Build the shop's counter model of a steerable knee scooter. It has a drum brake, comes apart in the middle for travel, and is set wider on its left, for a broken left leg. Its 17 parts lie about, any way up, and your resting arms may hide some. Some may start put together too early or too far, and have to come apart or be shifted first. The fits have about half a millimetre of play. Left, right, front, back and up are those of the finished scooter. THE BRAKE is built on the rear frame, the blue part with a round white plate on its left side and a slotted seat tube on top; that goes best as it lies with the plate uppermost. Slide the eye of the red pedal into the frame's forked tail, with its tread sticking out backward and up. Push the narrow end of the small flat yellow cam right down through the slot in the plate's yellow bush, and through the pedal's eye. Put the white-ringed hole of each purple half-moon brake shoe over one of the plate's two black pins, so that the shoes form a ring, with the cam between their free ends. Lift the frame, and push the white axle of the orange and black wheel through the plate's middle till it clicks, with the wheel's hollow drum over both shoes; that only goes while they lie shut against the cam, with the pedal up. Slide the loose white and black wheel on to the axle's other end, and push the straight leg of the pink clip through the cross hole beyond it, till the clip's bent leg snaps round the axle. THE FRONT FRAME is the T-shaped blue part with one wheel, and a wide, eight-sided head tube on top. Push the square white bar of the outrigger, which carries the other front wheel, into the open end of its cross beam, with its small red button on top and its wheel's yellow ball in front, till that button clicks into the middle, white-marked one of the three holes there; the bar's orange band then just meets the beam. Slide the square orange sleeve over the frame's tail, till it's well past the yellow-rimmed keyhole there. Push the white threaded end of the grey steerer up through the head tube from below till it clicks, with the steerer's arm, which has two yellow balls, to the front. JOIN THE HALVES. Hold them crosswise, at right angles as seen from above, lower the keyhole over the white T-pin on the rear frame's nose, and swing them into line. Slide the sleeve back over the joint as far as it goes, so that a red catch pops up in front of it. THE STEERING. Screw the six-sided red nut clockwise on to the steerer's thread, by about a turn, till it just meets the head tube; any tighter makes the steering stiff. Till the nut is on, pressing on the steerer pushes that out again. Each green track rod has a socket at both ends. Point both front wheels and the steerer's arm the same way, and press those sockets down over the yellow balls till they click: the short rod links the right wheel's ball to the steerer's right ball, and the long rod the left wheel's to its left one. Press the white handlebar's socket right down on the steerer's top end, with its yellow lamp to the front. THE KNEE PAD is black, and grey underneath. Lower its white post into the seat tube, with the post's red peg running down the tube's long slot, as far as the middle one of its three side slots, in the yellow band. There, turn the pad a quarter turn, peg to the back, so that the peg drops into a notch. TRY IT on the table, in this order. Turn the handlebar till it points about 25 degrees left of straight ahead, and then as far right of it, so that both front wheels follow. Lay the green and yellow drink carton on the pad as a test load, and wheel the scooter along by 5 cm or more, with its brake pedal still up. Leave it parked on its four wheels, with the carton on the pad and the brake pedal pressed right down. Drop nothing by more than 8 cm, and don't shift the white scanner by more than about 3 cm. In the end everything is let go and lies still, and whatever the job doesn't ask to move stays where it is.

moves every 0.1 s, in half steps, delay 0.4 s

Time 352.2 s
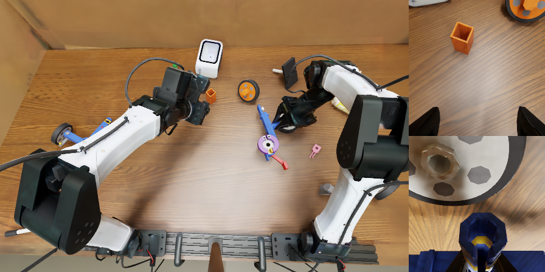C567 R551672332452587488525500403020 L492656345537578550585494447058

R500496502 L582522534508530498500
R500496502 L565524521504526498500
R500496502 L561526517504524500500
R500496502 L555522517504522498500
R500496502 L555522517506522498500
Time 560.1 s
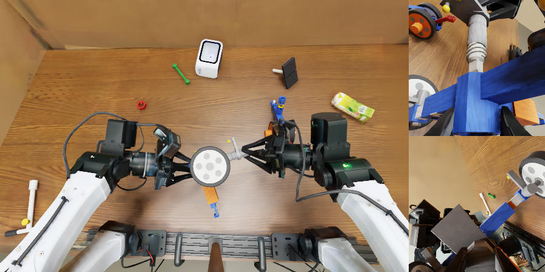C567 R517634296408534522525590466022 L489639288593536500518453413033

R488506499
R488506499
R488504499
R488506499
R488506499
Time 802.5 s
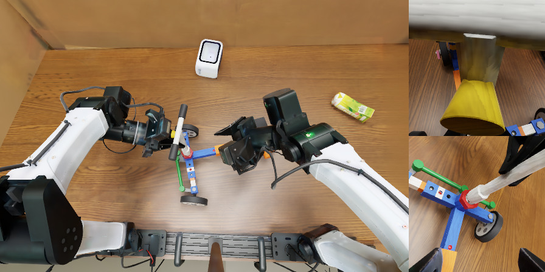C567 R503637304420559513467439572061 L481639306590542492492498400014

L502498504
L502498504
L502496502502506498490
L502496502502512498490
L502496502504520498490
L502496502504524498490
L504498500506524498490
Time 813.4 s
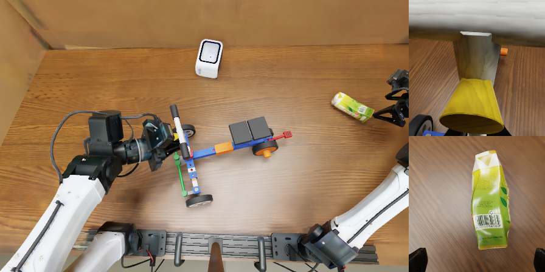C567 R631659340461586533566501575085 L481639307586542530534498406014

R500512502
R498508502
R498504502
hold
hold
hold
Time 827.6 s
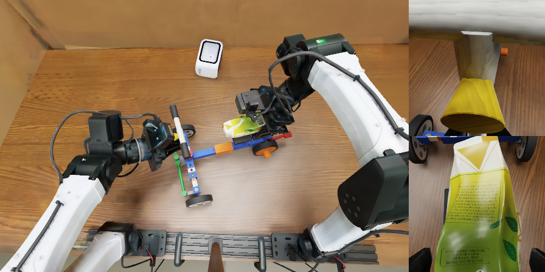C567 R526637317452587487475501597079 L481639307586542530534498406014

R504482506502502500500
R508474508
R513464511506502502500
R521448515514502503500
R529438519520500505500
R537432520530500507500
R537424518541500510500
R529428513541500510500
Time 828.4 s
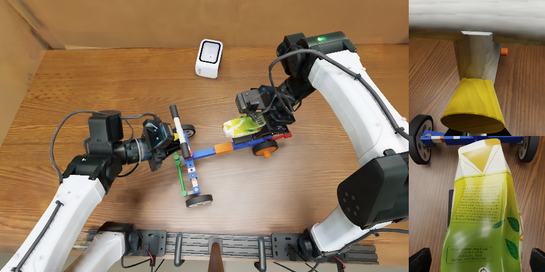C567 R526635317452587486475502597079 L481639307586542530534498406014

R522434505536498508500
R514458499522498505500
R510476498512500503500
R508484498508502502500
R508482498508502502500
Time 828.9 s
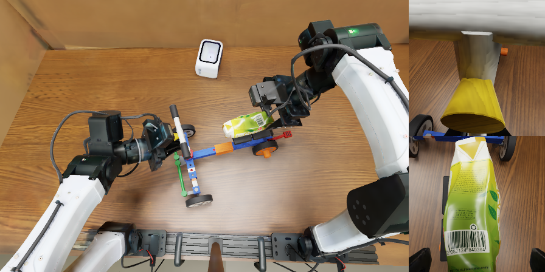C567 R532626320448585501475484595079 L481639307586542530534498406014

R510480498508502502500
R510478498508504502500
R508482498506502502500
R504488500
hold
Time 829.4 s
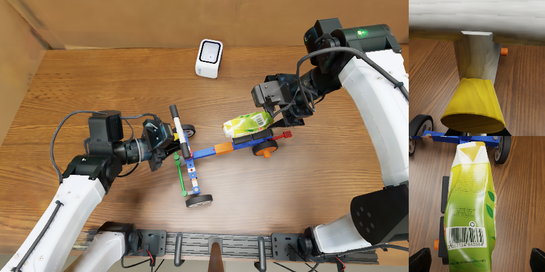C567 R532625320447585502474481595079 L481639307586542530534498406014

hold
hold
hold
L496500500
L492498498
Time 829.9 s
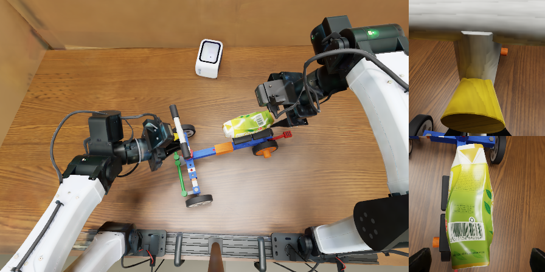C567 R533623320447584506475478594079 L481639307586542530534498406014

L480498495
L472498493
L468498492
L465498490
L465498490
L468498492504504498490
L470498491504504498490
L472498491504504498490
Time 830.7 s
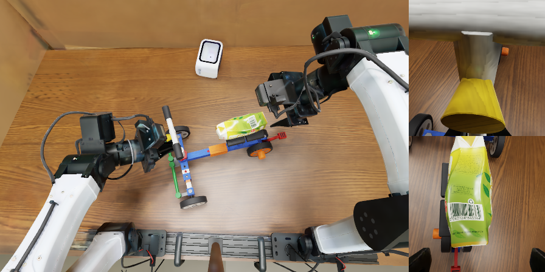C567 R533623320447584506475478594079 L475639306585543531536497407014

L478498493506504498490
L482498497506504498490
L486498495504504498490
L486498497504504498490
L486498497506504498490
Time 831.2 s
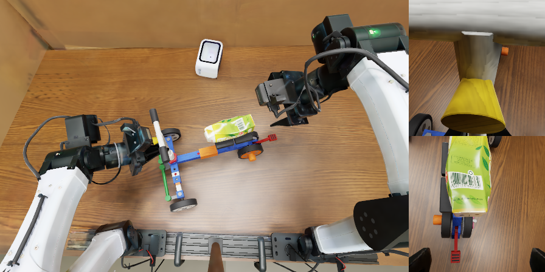C567 R533623320447584506475477594079 L468639304585543531536497407014

L486498497506504498490
L488498497
L492498498
hold
hold
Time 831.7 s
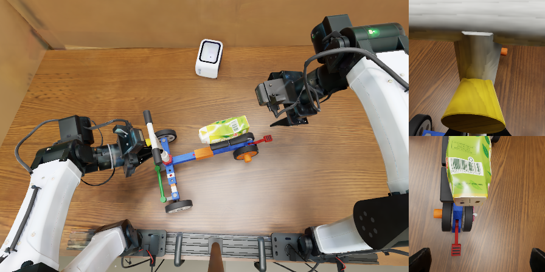C567 R533623320447584506475478594079 L464639303585542530535496406014

hold
hold
hold
hold
hold
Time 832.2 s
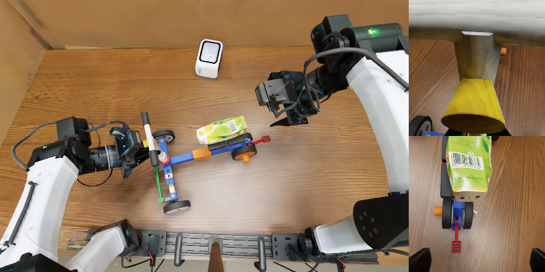C567 R533623320447584506475478594079 L464639303586542530534498406014

hold
R502510500496508498495
R504520500490516496495
R510544498476534495492
R518568495464550492492
R524586491451564488492
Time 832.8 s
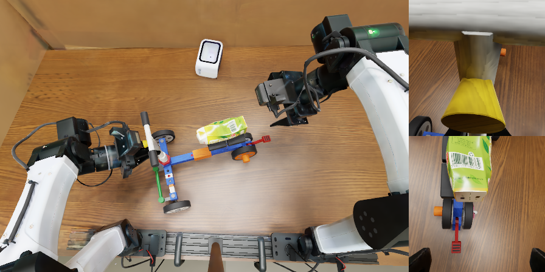C567 R533623320447584506475478594077 L464639303586542529533498406014

R530592491445574485492
R532598492443578483492
R534602492441580483492
R534602490441580483492
R534600490441582483492
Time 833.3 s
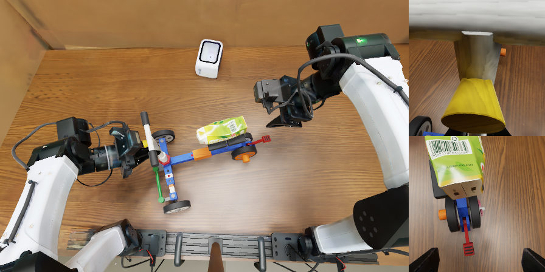C567 R535632321450586504501496600063 L464639303586542529533498406014

R529598489447574483492
R525598489453566484492
R521582487465548488492
R517568485475534489492
R513544483484520491492
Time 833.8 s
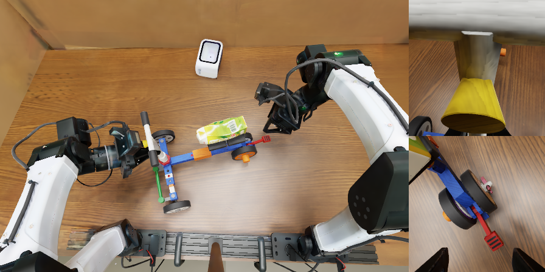C567 R539650321456590495546527585048 L464639303586542529533498406014

R509528484488512493492
R509520486492506492492
R507520486494504494492
R509520486494504494492
R509520486494504494492
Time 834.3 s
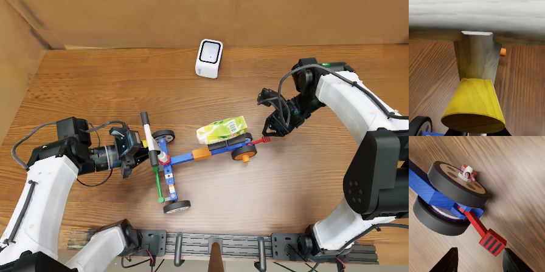C567 R541659321458590492562535570034 L464639303586542529533498406014

R508514490496502494492
R506508496498502496492
R502504498500500498492
R500502498500500498493
R500500500500500500494
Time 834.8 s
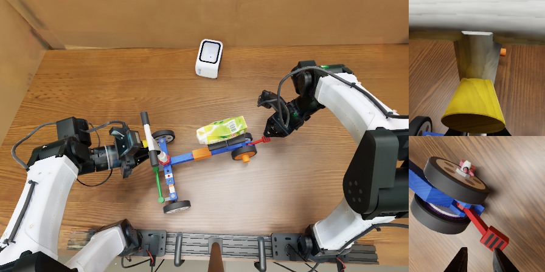C567 R541661320459591490564536568019 L464639303586542530533498406014

R500500500500500500495
R498498500500498500495
hold
hold
hold
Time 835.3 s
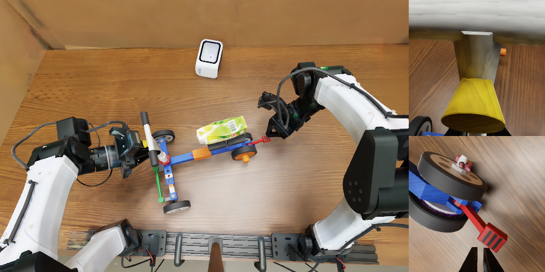C567 R542661319460591490565536567003 L464639303586542530533498406014

R498504502
R500508502
R500512502500500500500
R502516502
R502520498
R502520496500502500500
R504520496
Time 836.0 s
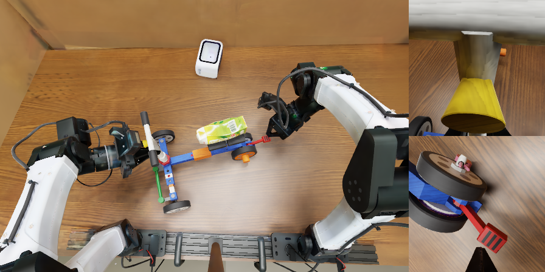C567 R542662320460591490565536567000 L464638303586542530533498406014

R504520498
R504518498
R504516498
R506516498
R506518498
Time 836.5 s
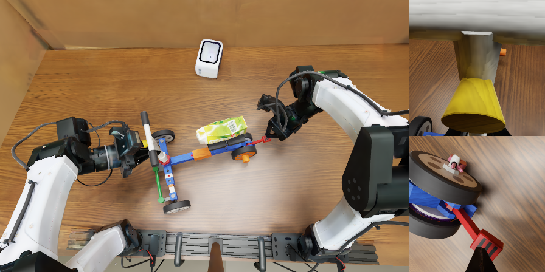C567 R542666320460591491565535568000 L464638303586542530533498406014

R508518498
R508520498
R508520500
R508518498
R508520498
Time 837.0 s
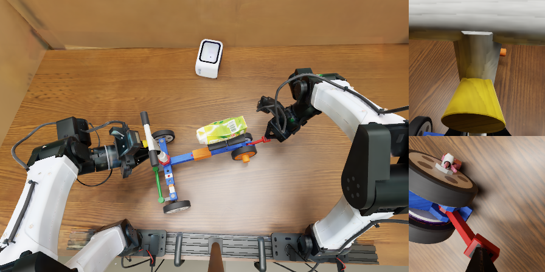C567 R542668320460591491565535567000 L464638303586542530533498406014

R508520498
R506520498
R506520496
R504522496
R504522496
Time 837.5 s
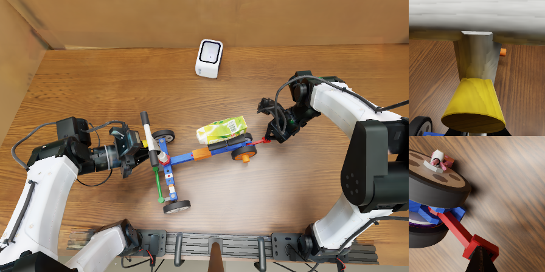C567 R543671320460591492566535567000 L464638303586542530533498406014

R504522496
R502522494
R502520494
R500520494
R500522494
